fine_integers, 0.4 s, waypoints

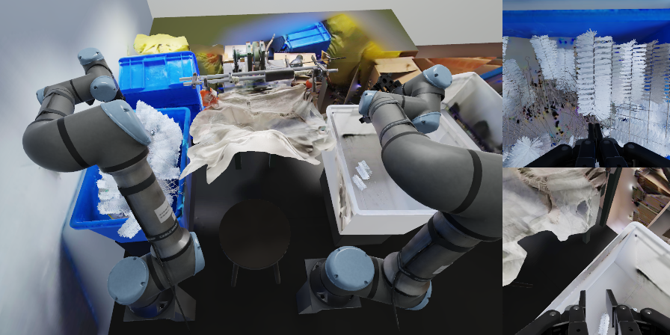R 557 -505 203, 35 31 -89, 69 -72 2, 27. L 669 473 132, 0 0 -100, 100 0 0, 3. Camera -174 -28 994, 55 -2 -83, -5 -100 -1
55737,-50526,20264,-26942,-10863,-6702,2666,66860,47320,13206,22157,22244,2,327

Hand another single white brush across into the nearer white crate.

56124,-31642,32195,-25155,-13120,-6967,2609,66889,47327,13218,22170,22218,7,5
